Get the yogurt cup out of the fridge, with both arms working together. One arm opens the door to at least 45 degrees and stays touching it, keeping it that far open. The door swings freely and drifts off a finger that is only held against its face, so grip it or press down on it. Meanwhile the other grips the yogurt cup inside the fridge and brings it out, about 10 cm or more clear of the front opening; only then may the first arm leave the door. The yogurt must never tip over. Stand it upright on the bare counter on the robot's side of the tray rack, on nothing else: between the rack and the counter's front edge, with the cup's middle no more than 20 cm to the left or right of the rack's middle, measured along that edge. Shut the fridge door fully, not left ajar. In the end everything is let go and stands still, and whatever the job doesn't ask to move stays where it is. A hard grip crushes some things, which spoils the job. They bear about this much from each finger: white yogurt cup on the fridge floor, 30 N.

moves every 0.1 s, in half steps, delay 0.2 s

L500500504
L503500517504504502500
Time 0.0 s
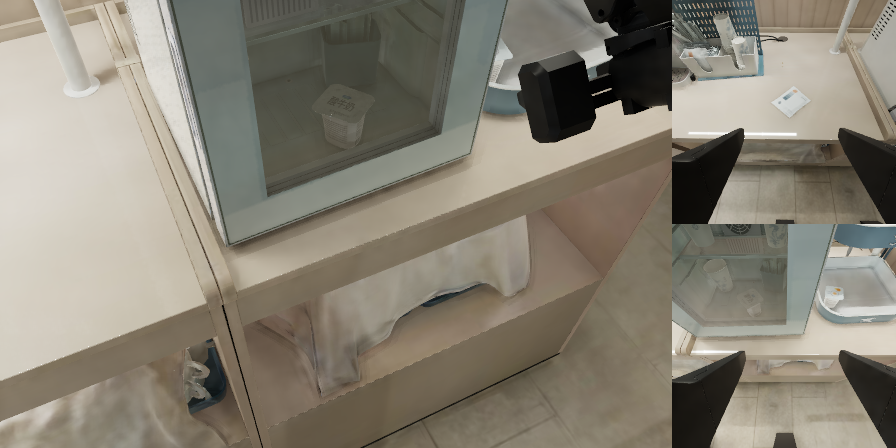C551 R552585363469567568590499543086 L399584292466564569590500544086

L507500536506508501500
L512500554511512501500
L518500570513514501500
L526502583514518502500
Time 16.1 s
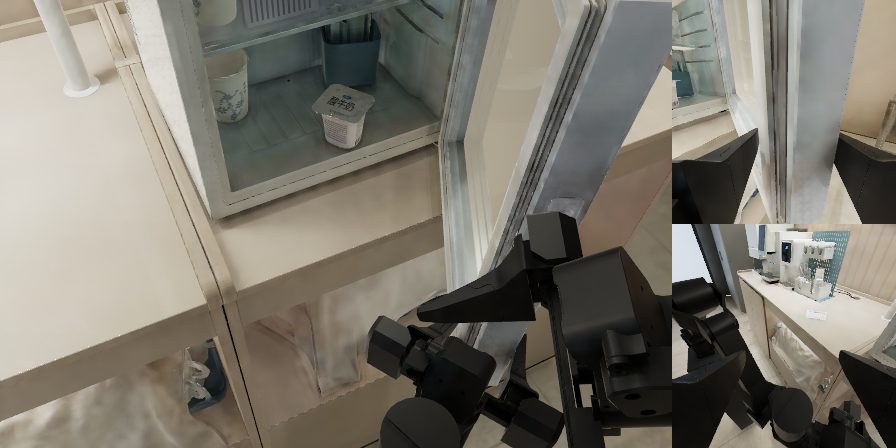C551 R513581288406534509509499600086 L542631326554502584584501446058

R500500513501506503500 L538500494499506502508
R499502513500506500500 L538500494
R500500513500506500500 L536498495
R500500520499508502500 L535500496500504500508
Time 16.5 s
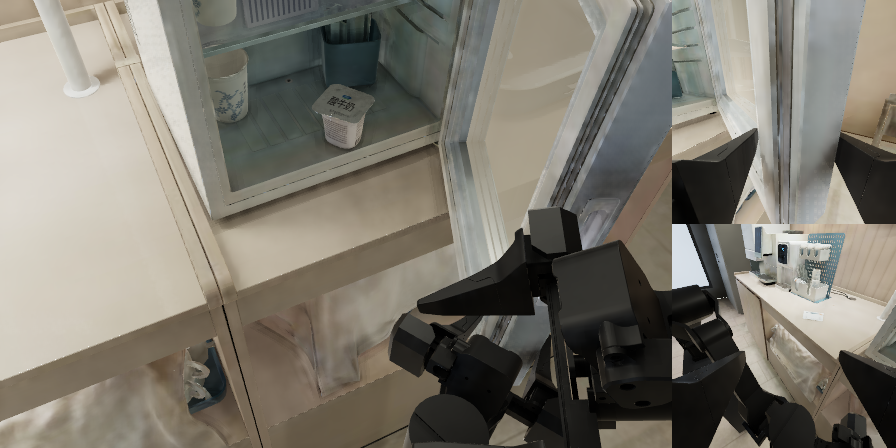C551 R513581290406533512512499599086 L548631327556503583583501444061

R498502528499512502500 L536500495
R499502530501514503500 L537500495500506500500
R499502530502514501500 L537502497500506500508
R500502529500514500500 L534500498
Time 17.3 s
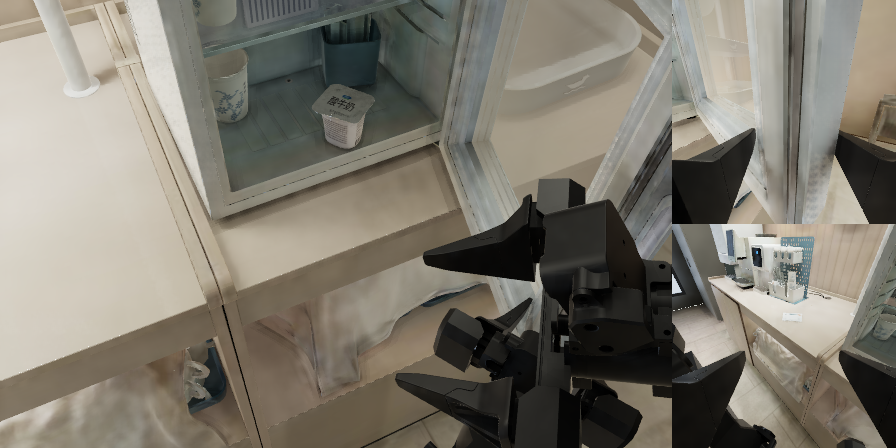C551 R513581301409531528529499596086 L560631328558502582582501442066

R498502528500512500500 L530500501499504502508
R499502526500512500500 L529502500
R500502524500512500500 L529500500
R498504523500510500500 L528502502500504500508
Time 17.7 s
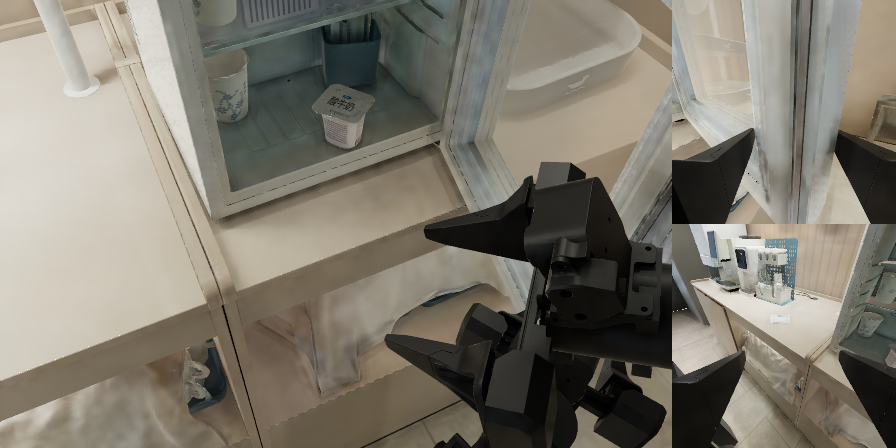C551 R513581306412530536537499593086 L565631329558503581581501442068

R497502521501508503500 L524502500
R498502519499506502500 L522502499
R499504517500506500500 L521504499
R500502515500506500500 L521504499
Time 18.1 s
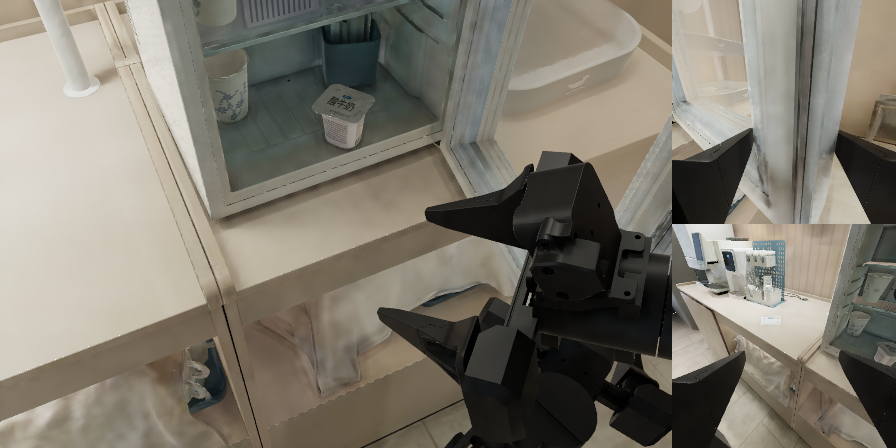C551 R512582311414529541543499590086 L569631330559502581581501441068

R499502513500506500500 L519502498
R498502508 L512502497
R498502508501504498500 L512500497500504500500
R500500509 L515504496
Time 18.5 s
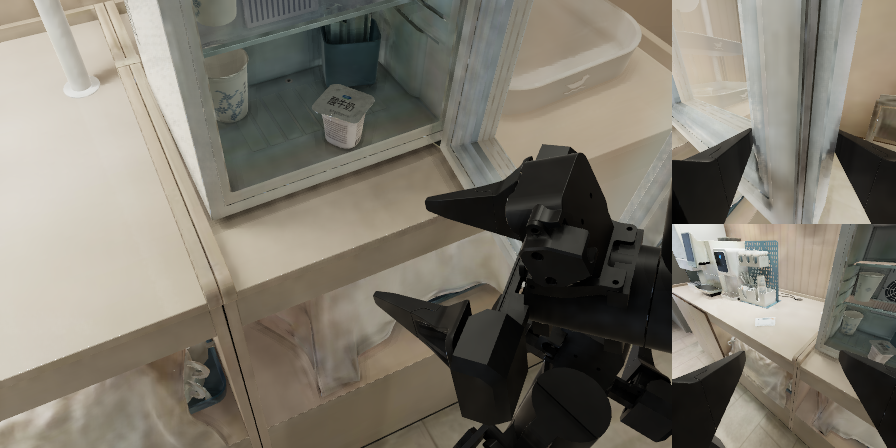C551 R512582313415529544546499589086 L572631331559502581581501441068

R499500511500504500500 L515504496
R498502510 L514502498
R498502508500504500500 L515504496
R498502508 L514502498
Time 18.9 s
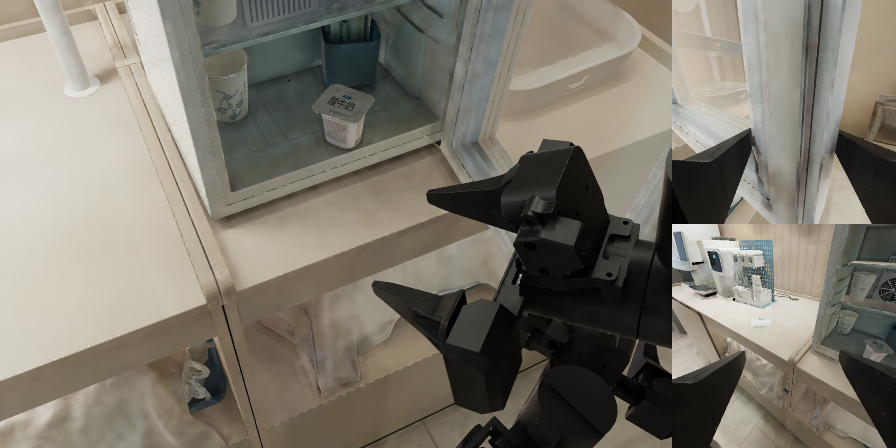C551 R512582315416529546548499588086 L573631332559502581581501441068

R498502508500504500500 L515502496500504500500
R499502511 L515504496
R498502508500504500500 L515504496
R499502511 L515502496
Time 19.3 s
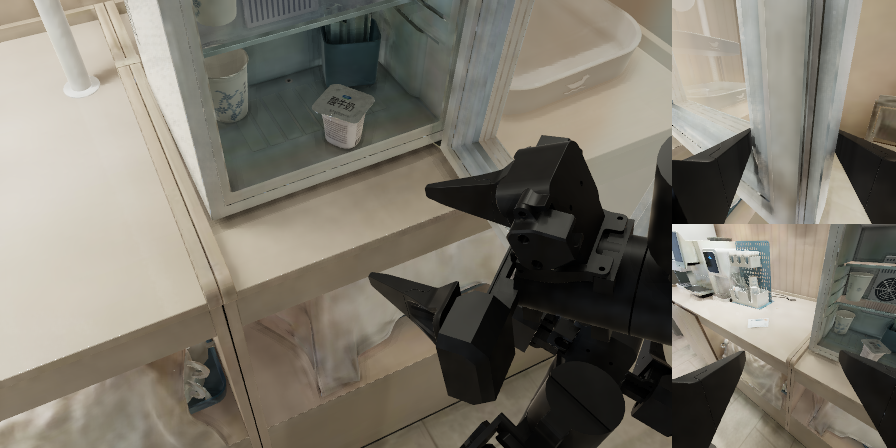C551 R512582317417529548550499587086 L575631332559502581581501441068

R497502507500502500500 L515504496
R498502508 L513502495
R498502504 L511504496
L507504494
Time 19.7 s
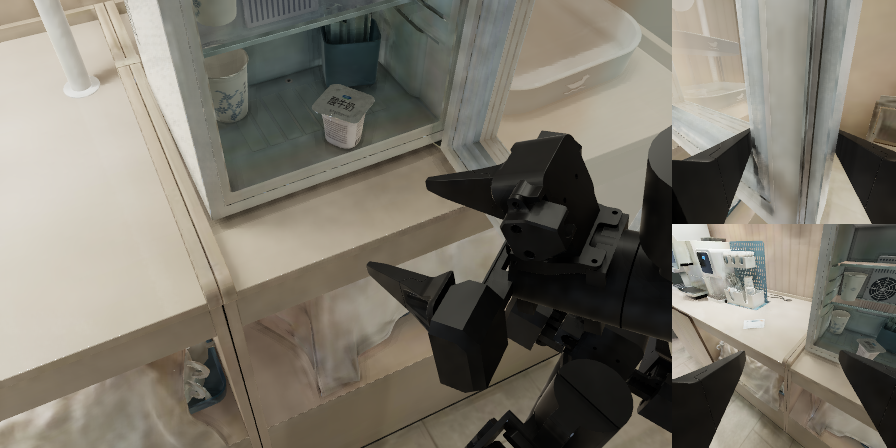C551 R512582318418528550552499585086 L576631333559502581581501441068

L507502494
L507504494499506502500
L507502494
L506504492499504502508
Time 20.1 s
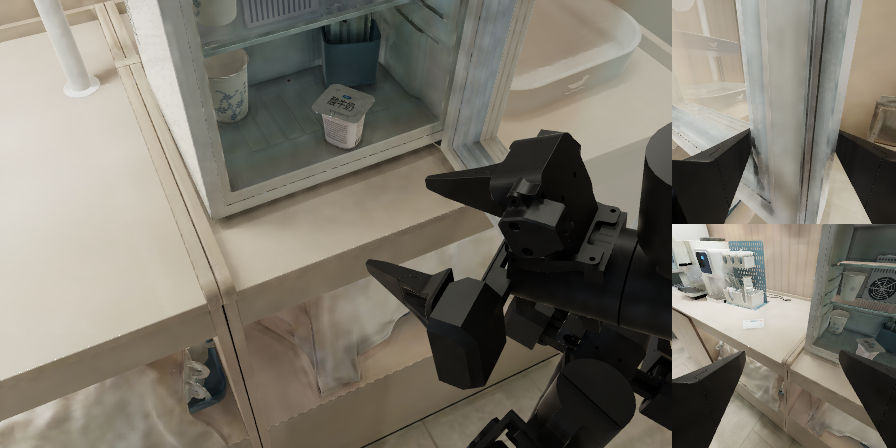C551 R512582319419529551552499585086 L577631333559502580580501441069

L505504494
L504502495
L504500495
L504504495
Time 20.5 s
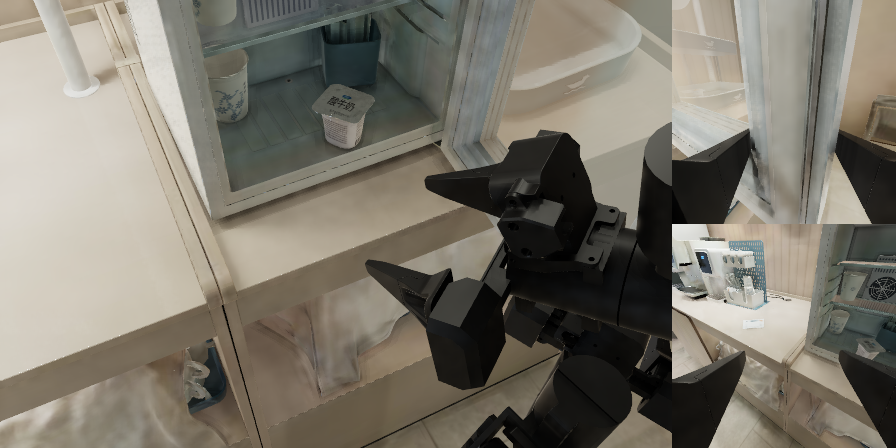C551 R512582319419529551552499585086 L577631333560502580580501440069

R497500505500504500500 L504504495
R490502522500508500500 L504502495
R477504544500514500500 L504502495
R466510568500520500500 L504502495
R460516590500526500500 L504502495
R460526609500530500500 L504502495
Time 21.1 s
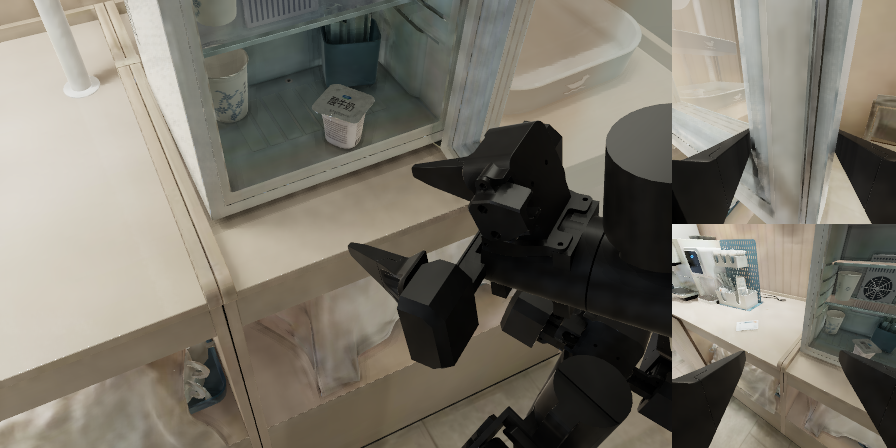C551 R508583327423529557559498581086 L577631333560502580580501440069

R464536624500532500500 L504502495
R471550634500534500500 L504502495
R480564638498536499500 L504502495
R492574640498536499500 L504502495
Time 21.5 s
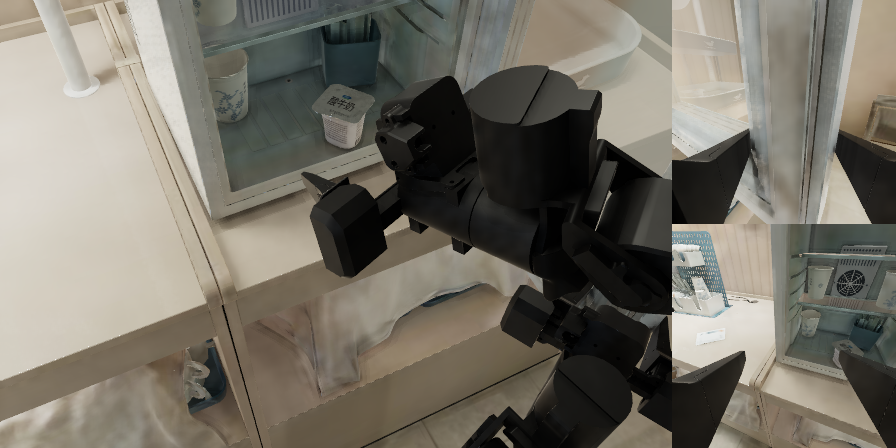C551 R500591351437529572575498566086 L577631333560502580580501440069

R505580635500534500500 L504502495
R515580624502530501500 L504502495
R521578607500526500500 L504502495
R524568586500522500500 L504502495
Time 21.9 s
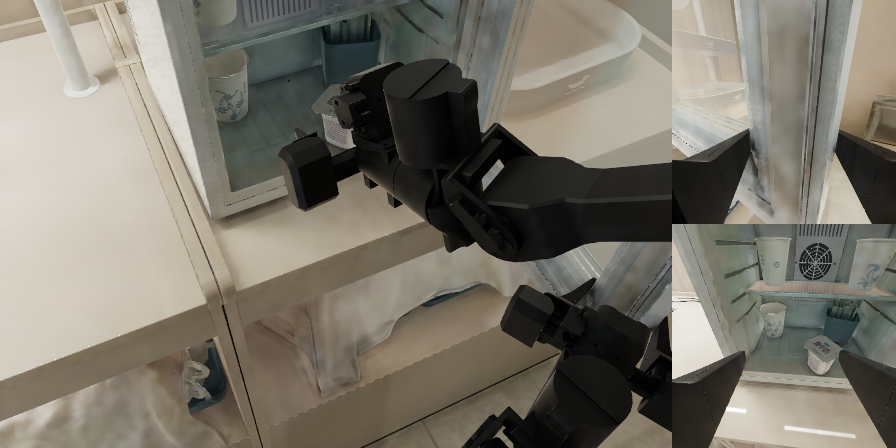C551 R501607377456529585589498546086 L577631333560502580580501440069

R524556562500518500500 L504502495
R514532535500512500500 L504502495
R505514513 L504502495
L504502495
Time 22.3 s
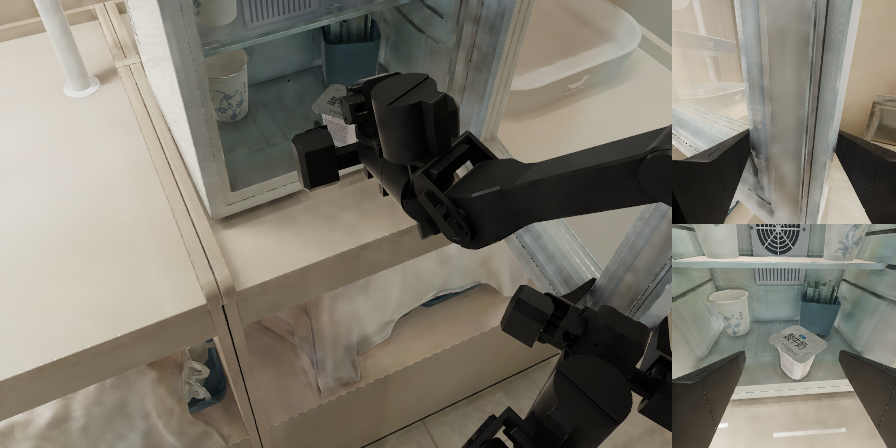C551 R506618391468529590594497535086 L577631333560502580580501440069

L504502495
L504502495
L504502495
L504502495
L504502495
L504502495
L504502495
R499512502 L504502495
R500524504 L504502495
R501526507 L504502495
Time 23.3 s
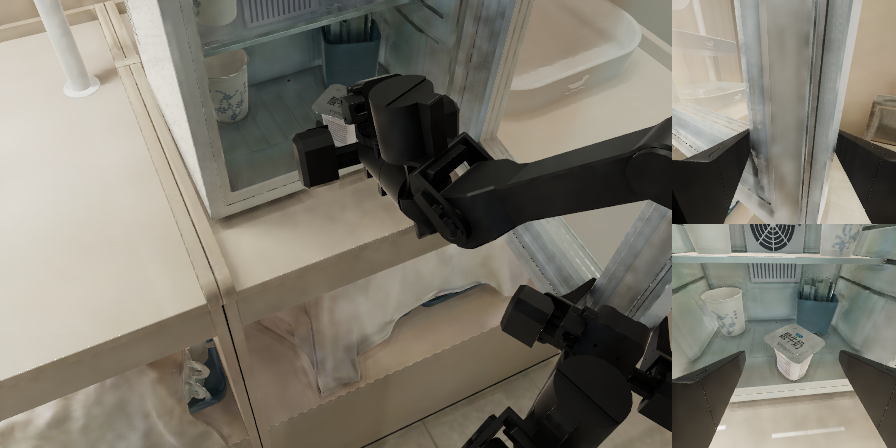C551 R505619391468529590594497534086 L577631333560502580580501440069

R499524511 L504502495
R499526513 L504502495
R498526514500502500500 L504502495
R497522516 L504502495
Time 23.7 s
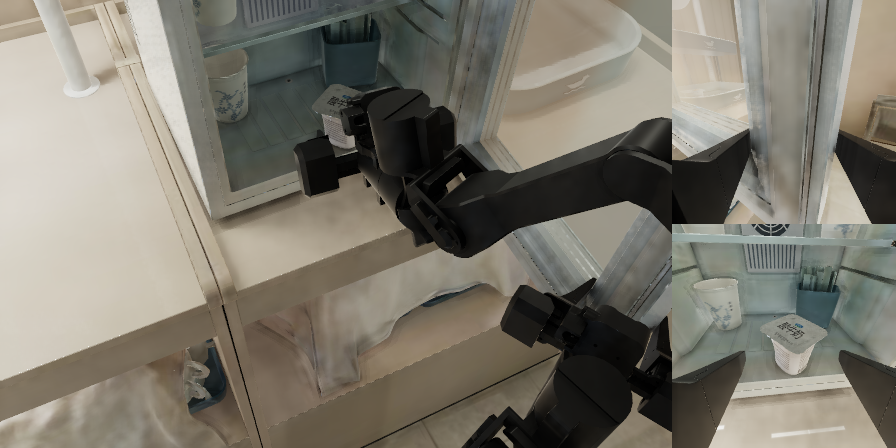C551 R506625392468530590594497534086 L577631333560502580580501440069

R496520518 L504502495
R496516518500502500500 L504502495
R498512514 L504502495
R498510514 L504502495
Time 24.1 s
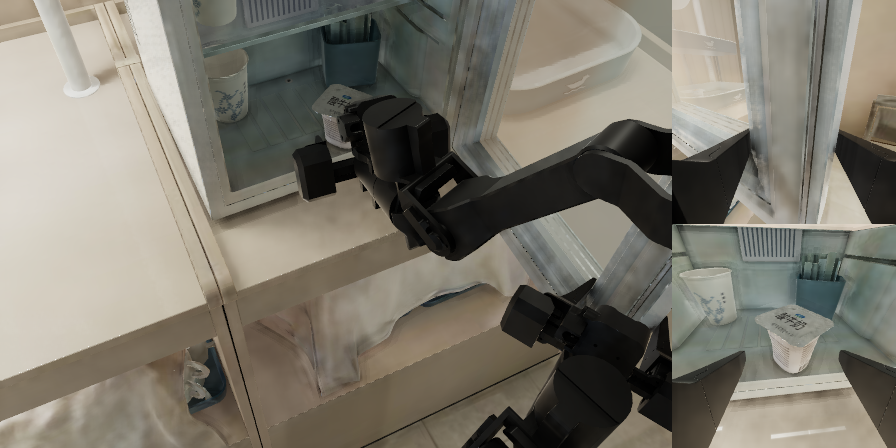C551 R505629396470530590595497533086 L577631333560502580580501440069

R497506516500502500500 L504502495
R495504515 L504502495
R496504514 L504502495
R497504512 L504502495
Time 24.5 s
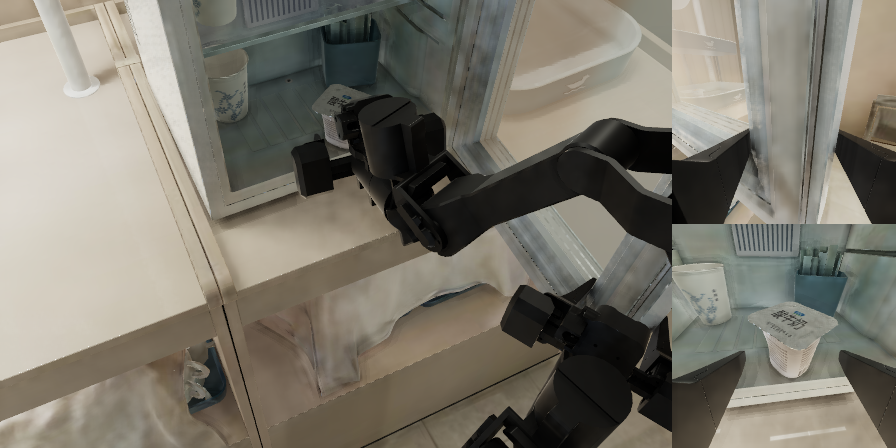C551 R504631399470530591595497532086 L577631333560502580580501440069

R497502512 L504502495
R498504508500502500500 L504502495
R498500508 L504502495
R496500509 L504502495
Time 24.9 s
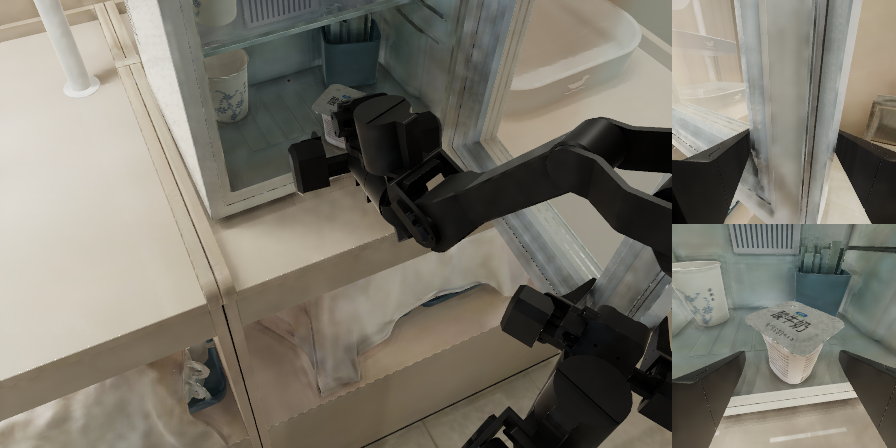C551 R504632400471530591595497531086 L577631333560502580580501440069

R498500510 L504502495
R498502510 L504502495
R498500510 L504502495
R496500509 L504502495
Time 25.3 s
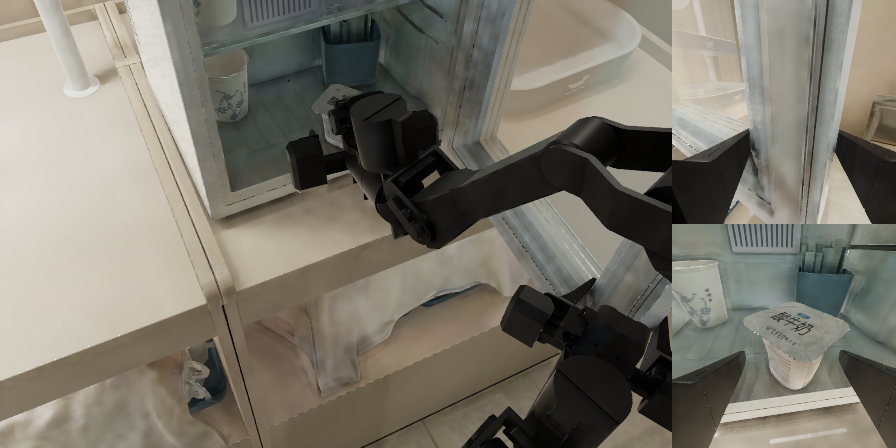C551 R503632402471530591595497531086 L577631333560502580580501440069

R496502509 L504502495
R496500509500502500500 L504502495
R498500510 L504502495
R498500510 L504502495
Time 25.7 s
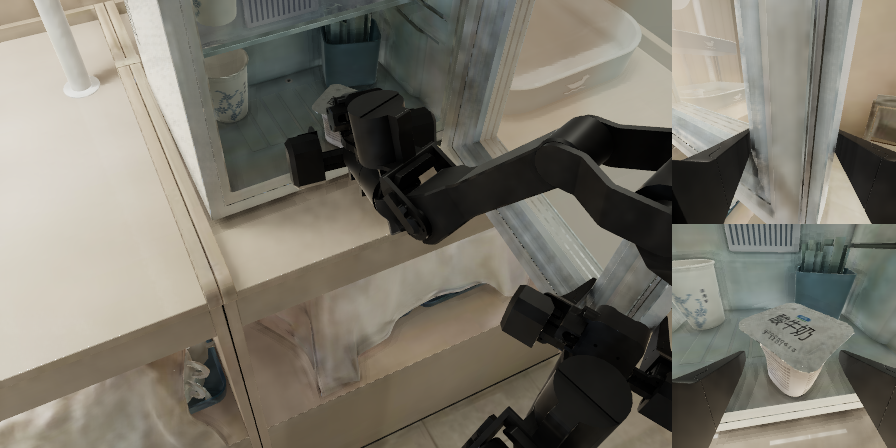C551 R502633404472530591595497530086 L577631333560502580580501440069

R500500504 L504502495
R501502503 L504502495
L504502495
L504502495
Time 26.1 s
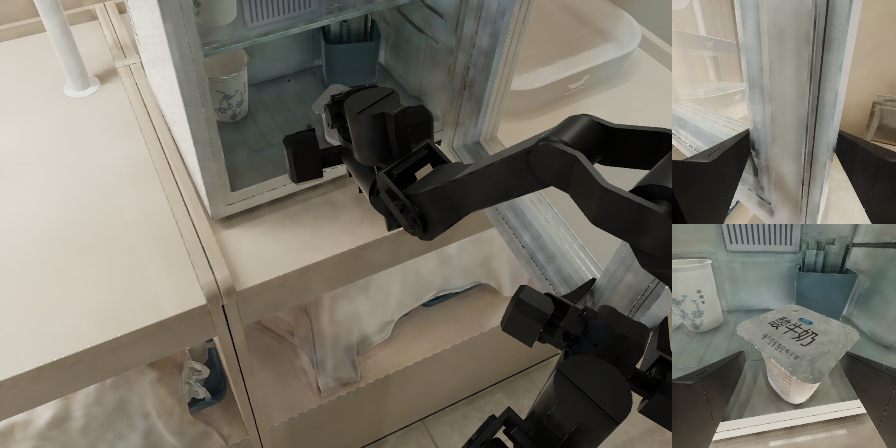C551 R502633405472530591595497530086 L577631333560502580580501440069

L504502495
L504502495
L504502495
L504502495
L504502495
L504502495
L504502495
L505502494
L504502495
L504504495
L504502495
L504502495
L504502495
L504504495
L504502495
L504502495
L504502495
L504502495
L504502495
L504502495
L504502495
R502498501500500500495 L504502495
R500500500500500500495 L504502495
R500500500500500500494 L504502495
R500498500500500500494 L504502495
R500500500500500500495 L504502495
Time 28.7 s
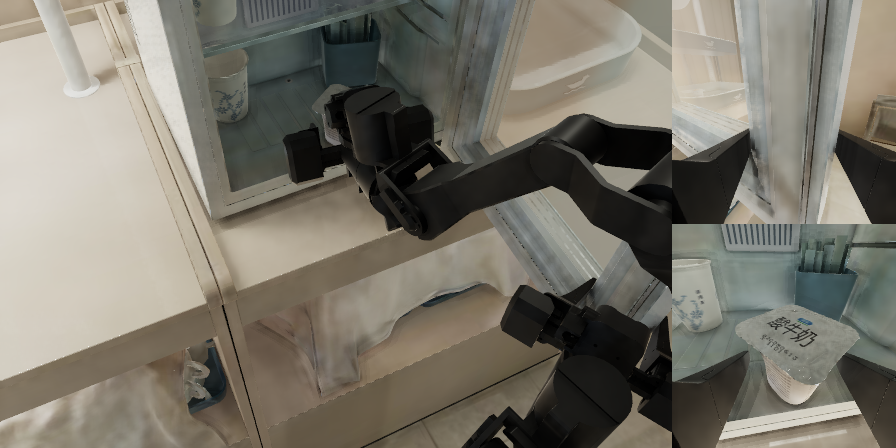C551 R502633405472530591595497530079 L577631333560502580580501440069

R500500500500500500494 L504502495
R500500500500500500494 L504502495
R500500500500500500494 L504502495
R500500500500500500494 L504502495
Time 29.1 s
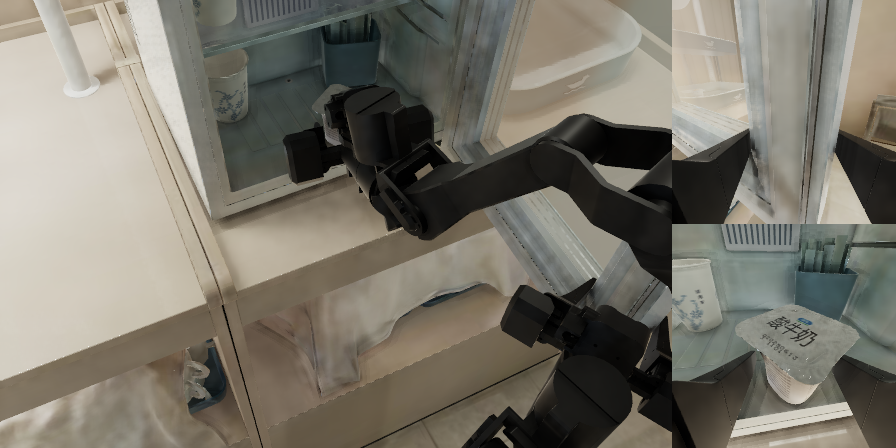C551 R502633405472530591595497530062 L577631333560502580580501440069

R500500500500500500494 L504502495
R500500500500500500494 L504502495
R500500500500500500494 L504502495
R500500500500500500494 L504502495
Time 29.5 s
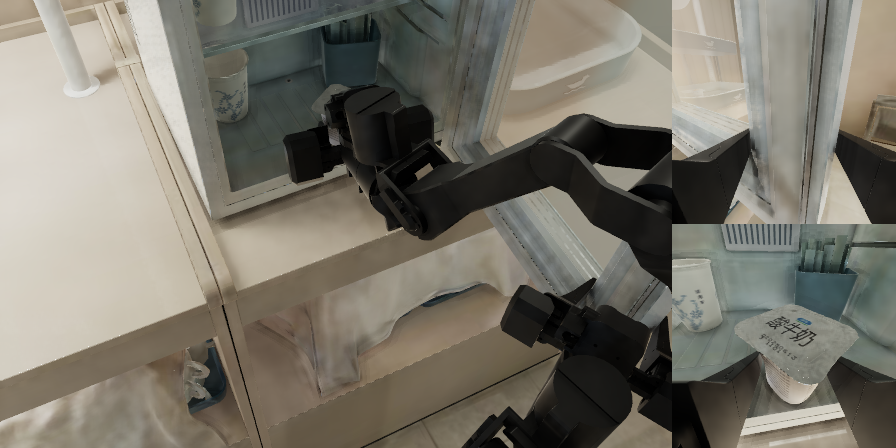C551 R502633405472530591595497530054 L577631333560502580580501440069

R500500500500500500494 L504502495
R500500500500500500495 L504502495
R500500500500500500507 L504502495
R501480489 L504502495
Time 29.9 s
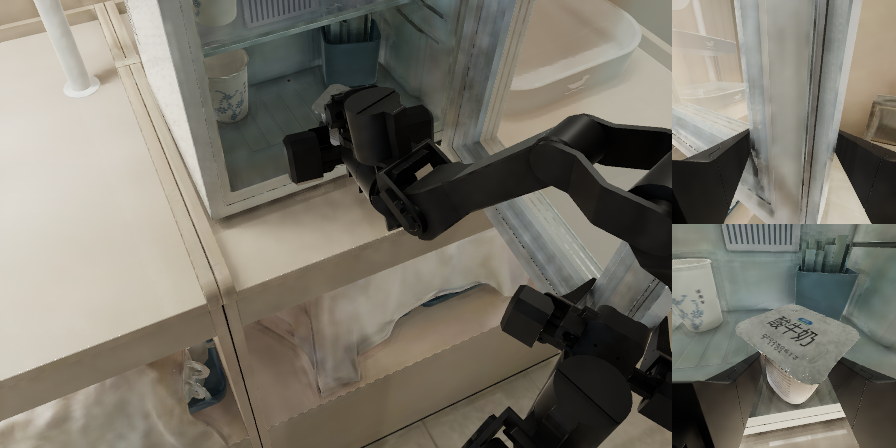C551 R502633405472530591595497530052 L577631333560502580580501440069

R502462477500498500500 L504502495
R502448448500494500500 L504502495
R505444427502490501500 L504502495
R506444410502488501500 L504502495
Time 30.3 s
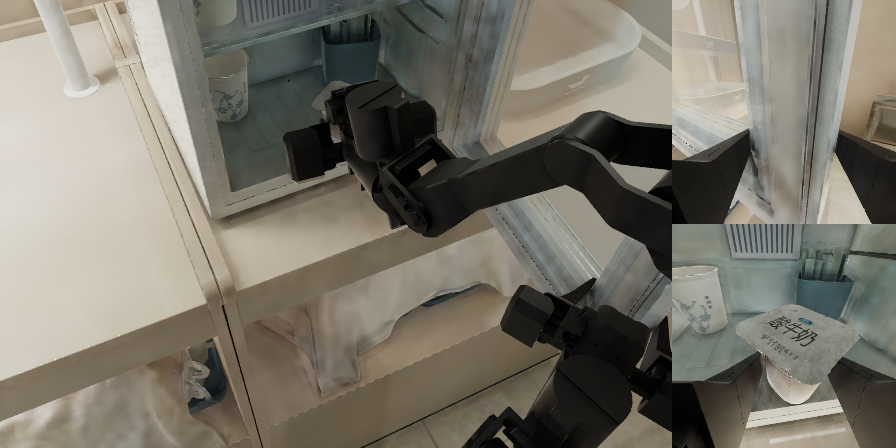C551 R503627400471530591595497531052 L577631333560502580580501440069

R506444406500486500500 L504502495
R506442406500486500500 L504502495
R506440406500486500500 L504502495
R506442406500486500500 L504502495
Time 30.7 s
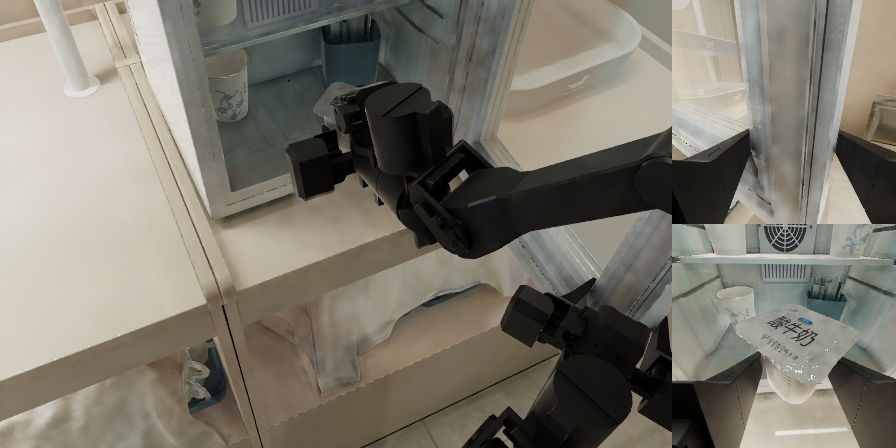C551 R503615382462530588592498540052 L577631333560502580580501440069

R506440406500484500500 L504502495
R506442406500480500500 L504502495
R506440406500478500500 L504502495
R506442406500476500500 L504502495
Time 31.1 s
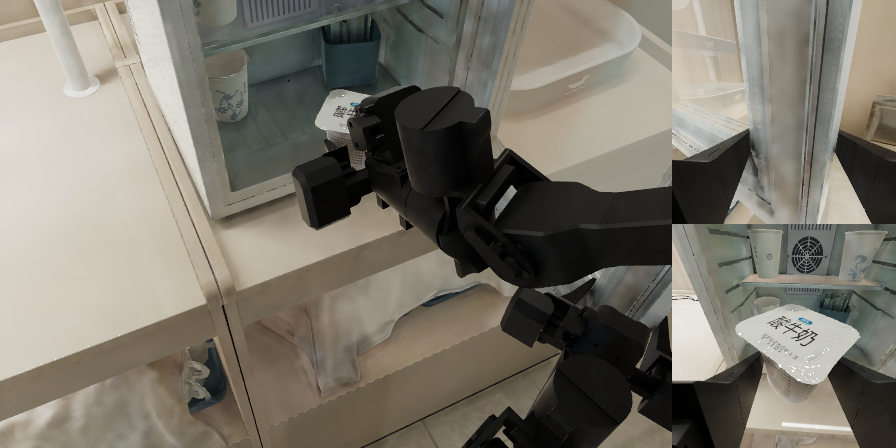C551 R504603363453529583587497550052 L577631333560502580580501440069

R506440406500474500500 L504502495
R505442405500470500500 L504502495
R505442403502468501500 L504502495
R505442403502468501500 L504502495
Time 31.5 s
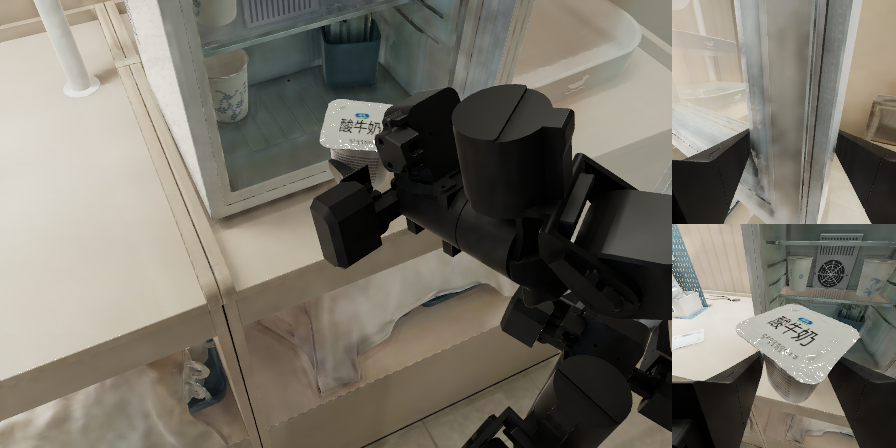C551 R505591345438530573576498565052 L577631333560502580580501440069

R506440406500466500500 L504502495
R507444415500468500500 L504502495
R505450423499470502500 L504502495
R501472454500482500500 L504502495
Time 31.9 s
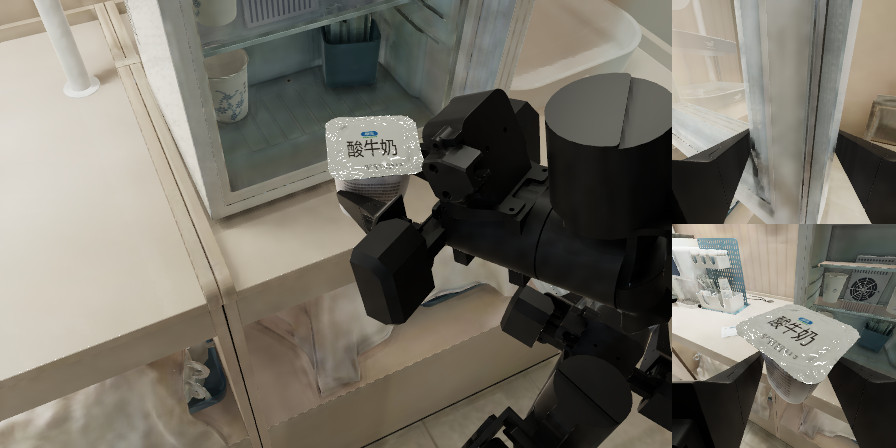C551 R506579326423530556558498581052 L577631333560502580580501440069

R500490485 L504504495
L504502495
L504502495
L504502495
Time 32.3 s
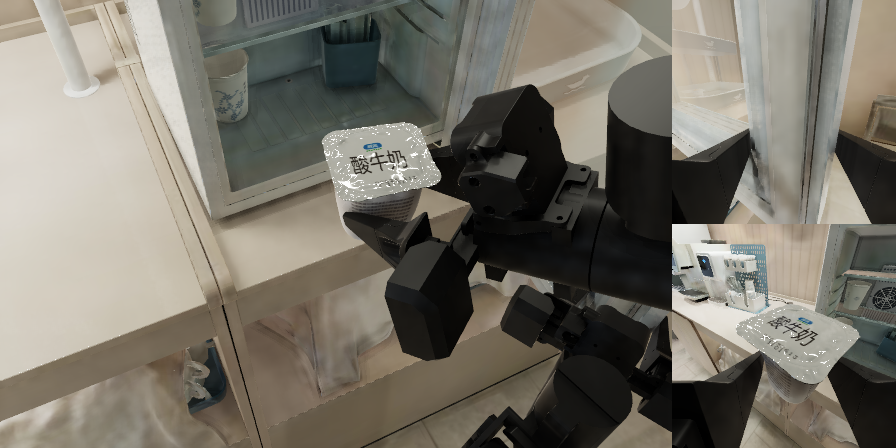C551 R506575320419529550552498585052 L577631333560502580580501440069

L504502495
L504502495
L504502495
R502500496 L506502501500502500517
R502500490499496502500 L509502504500502500517
R503504484500494500500 L506504511500502500508
R504506482500492500500 L496496522
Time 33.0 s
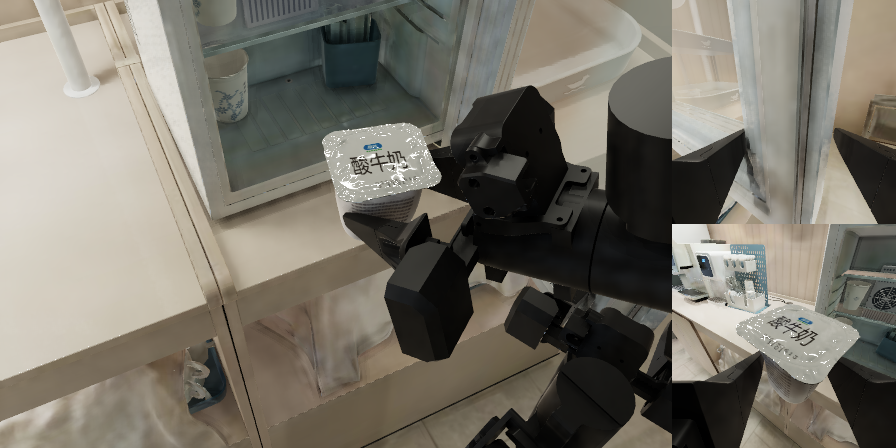C551 R506575319419529550552498585052 L579633332563503578578501437088

R504502482500492500500 L493496523
R505504485500494500500 L492496523
R503504484500494500500 L487498514
R503506484500492500500 L481500507
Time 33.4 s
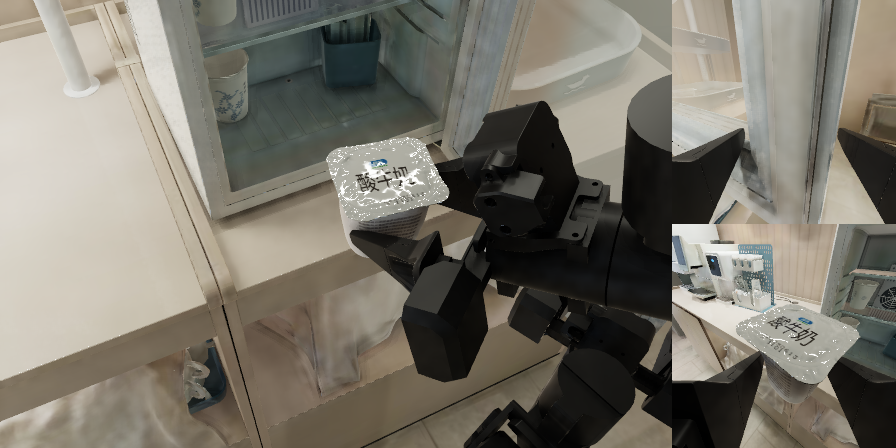C551 R507576316416529546547499588052 L579633335563503578578501437085

R504504478500490500500 L476498500
R505504471500488500500 L471498495
R506504474500490500500 L471498495
R507504477500490500500 L471498495500496500500
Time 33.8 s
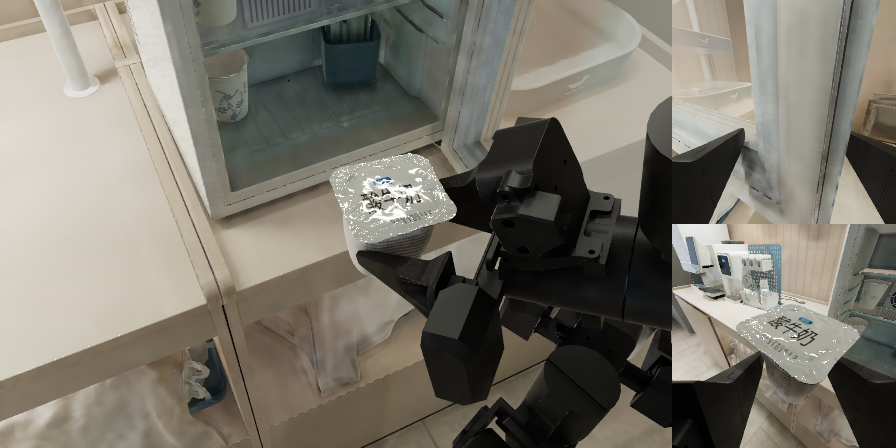C551 R508577312413529540542499591052 L576633334563503578578501437085

R506506472500488500500 L468500498
R505506469500488500500 L466496497
R505508469500488500500 L466496497
R506504474500488500500 L470496497500496500500
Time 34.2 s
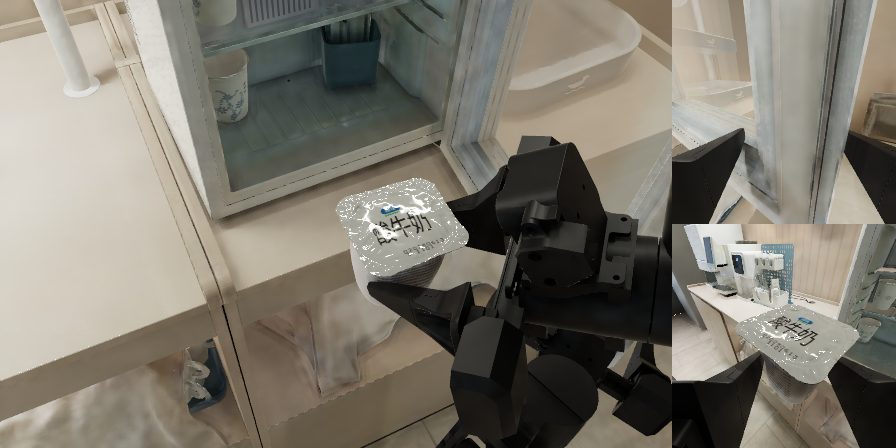C551 R509578306410529534535499594052 L570633332562503578578501438085

R506506474501488498500 L470496497
R505504469500488500500 L468496498
R506504468500488500500 L465496499
R507506470500488500500 L464498501
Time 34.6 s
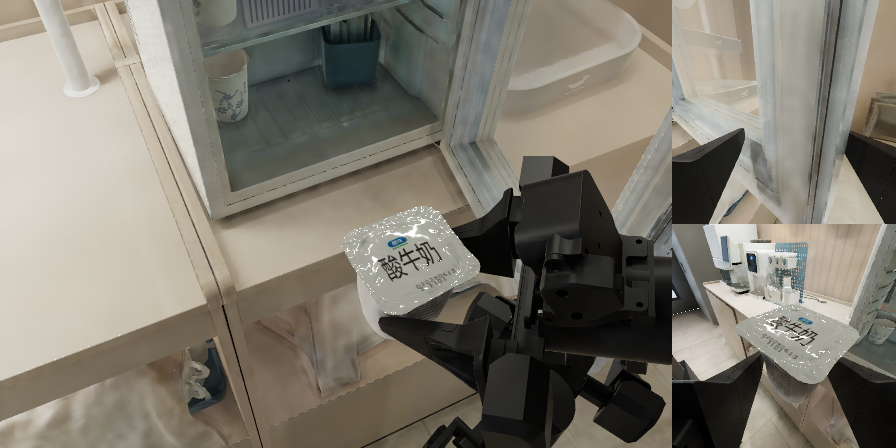C551 R510579301408529527527499596052 L565633331561503579579501439085

R506504472500488500500 L467498500500496500500
R506506472500488500500 L466496502
R506506472500488500500 L466496502
R505506469500488500500 L463496503
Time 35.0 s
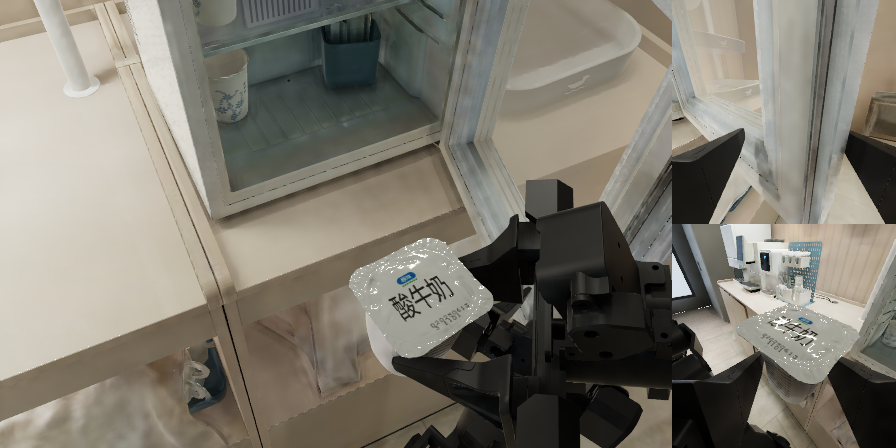C551 R511580295406529519520500598052 L560633329561503579579501439085

R505508469500488500500 L463494505501496498500
R506506472500488500500 L465496504
R505504485500492500500 L466496502501496498500
R502502490 L466496502
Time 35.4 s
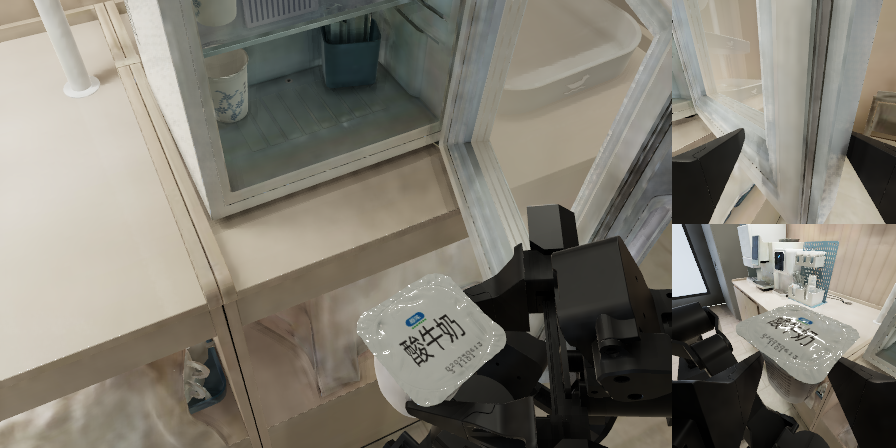C551 R512581289405529511512500599052 L554632329560503580580501440086

R501502494 L466496502500496500500
R503500495 L465496504
R502500496 L469498501
L468498503501496498500
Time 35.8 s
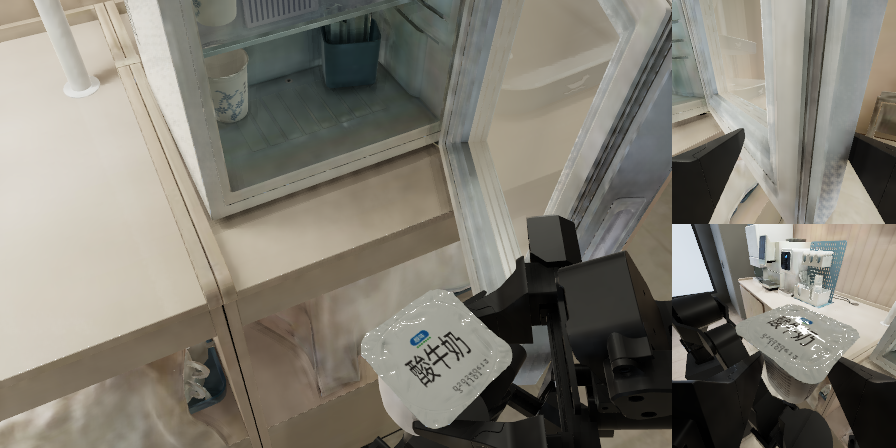C551 R512581288405529509509499600052 L548632328559503581581501441086

L468496503
L465496504
L465496504
L468496503
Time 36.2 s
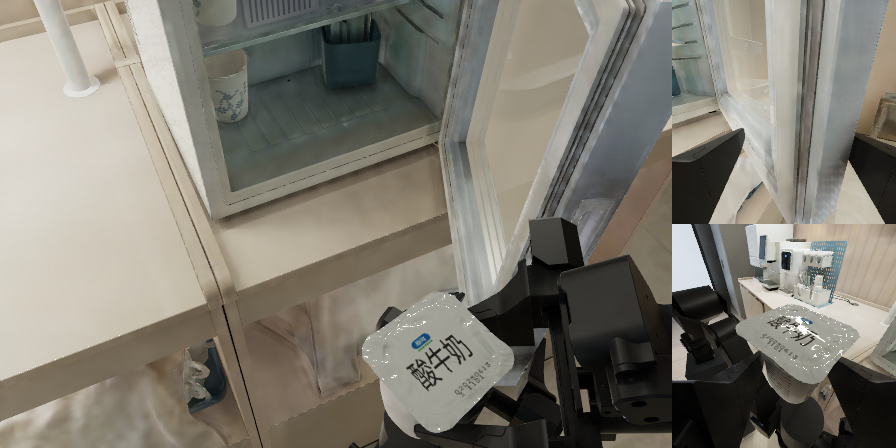C551 R513581288405529509510499600052 L542632328558503581582500442086

L467498504500496500500
L467496504
L465496504
L464498505
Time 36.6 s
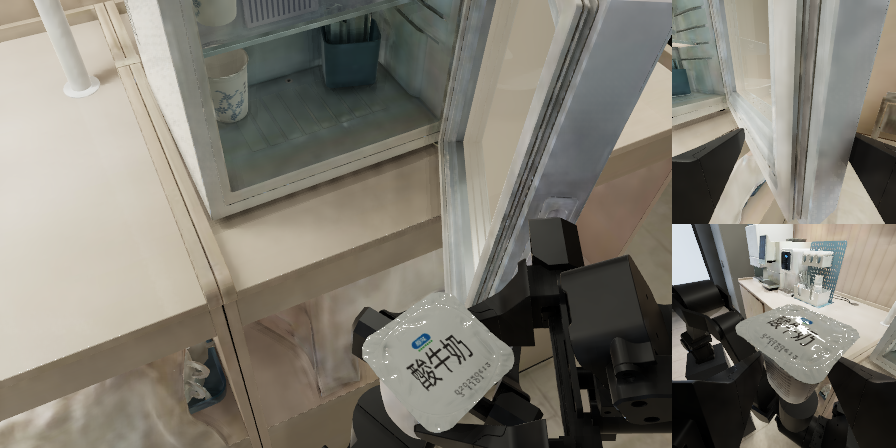C551 R513581288405529509510499600052 L536632328557503582582500443086

L469498505502496501500
L469496505
L467498504
L464496507
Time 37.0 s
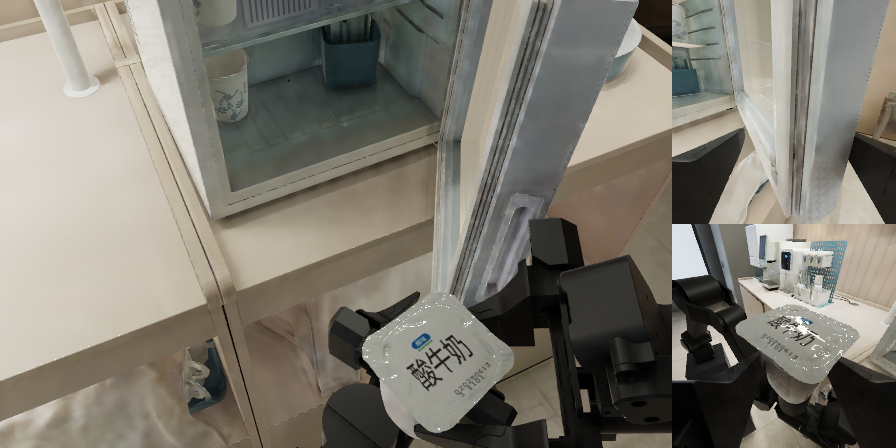C551 R513581288405529509510499600052 L531632328557503582582500443086

L464498505
L469496505501496498500
R503502508 L468496507
R507504514500504500500 L467494509
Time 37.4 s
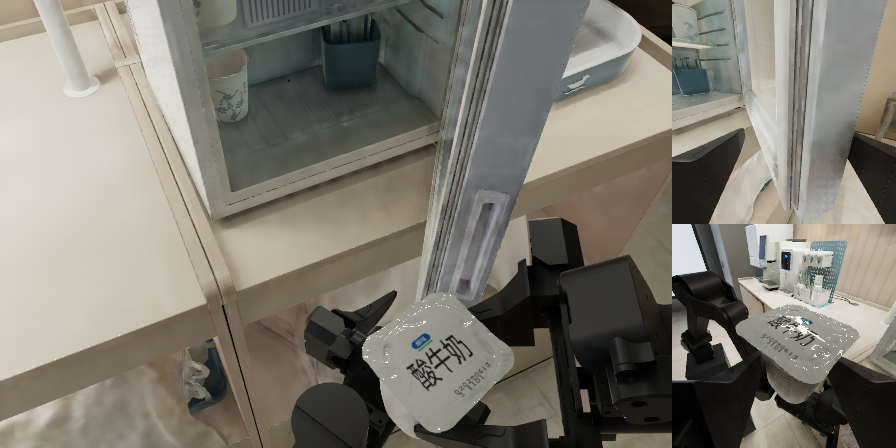C551 R513581288405529509510499600052 L525632329556503583583500444086

R509502519500506500500 L464496510
R509502519500508500500 L465496508
R507500519500506500500 L468496507
R510500520500508500500 L469498510
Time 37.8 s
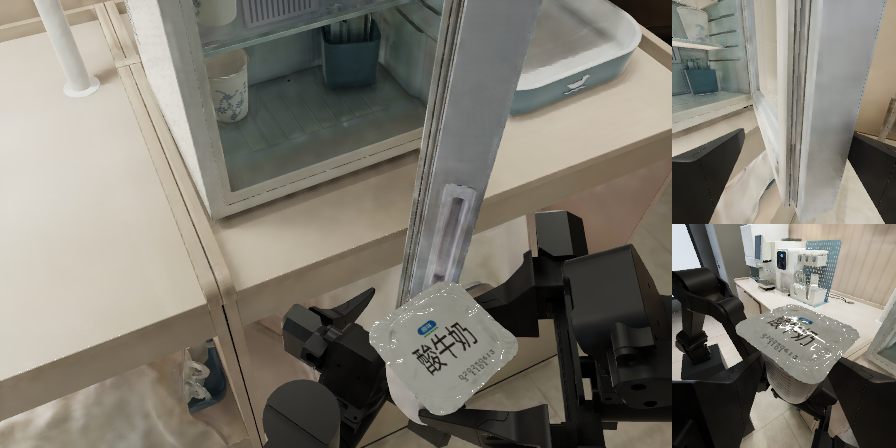C551 R514582291405529513514500599052 L519632330555502583583500445086

R514502526502512501500 L469496510
R514504526500512500500 L466498511
R514502526500512500500 L464498510
R513500524500510500500 L467498509
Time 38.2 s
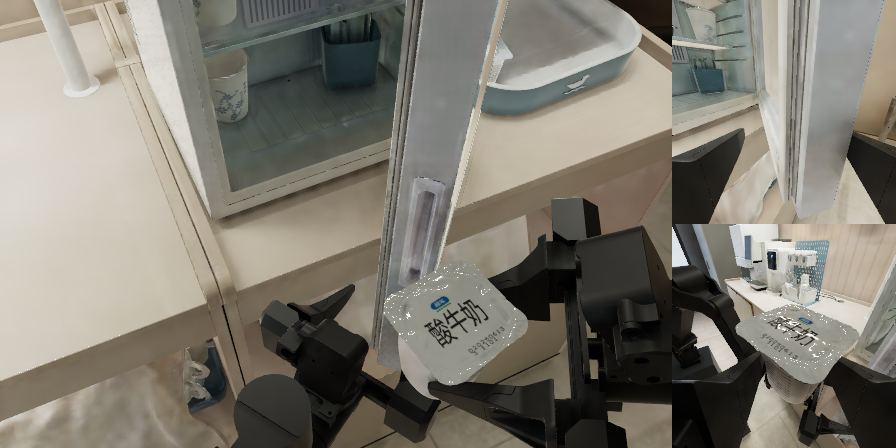C551 R516582295406529519520499598052 L514632331555502583583500445086

R516502523500510500500 L469498510
R517502525500510500500 L468496512
R517502525500510500500 L468498512
R517504525500512500500 L467496513
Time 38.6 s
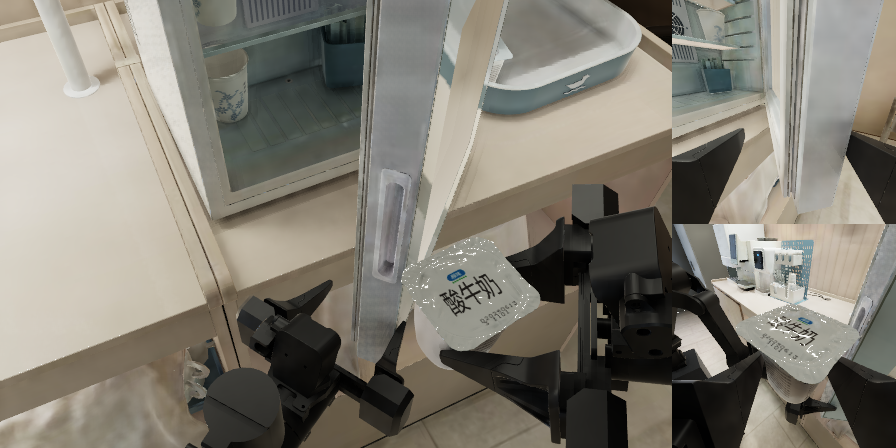C551 R520583301408529527528499596052 L508632332555502583583499445086

R516502523502510501500 L470496512
R517502521500510500500 L470496512500496500500
R518502522500512500500 L469498514
R520502523500512500500 L468496516
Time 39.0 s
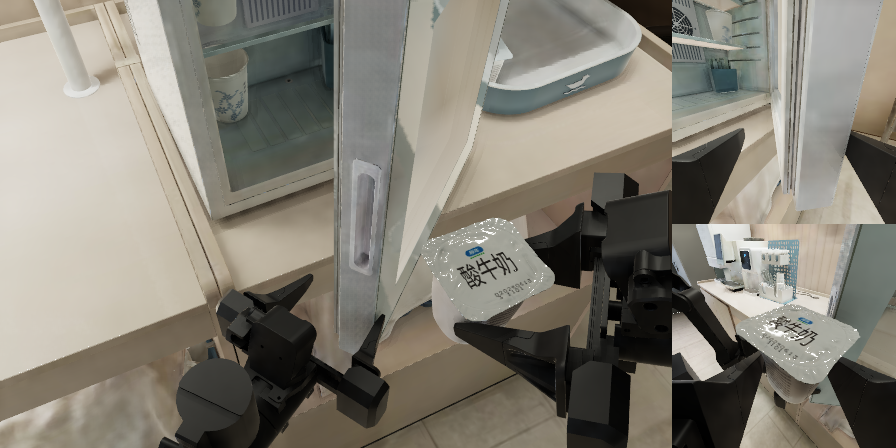C551 R523583306410529534535499594052 L503632334555502583583499445086

R519504525500512500500 L469496514
R518502522500510500500 L469498514
R520502518500510500500 L471494515500494500500
R521502516500510500500 L469492519500492500500
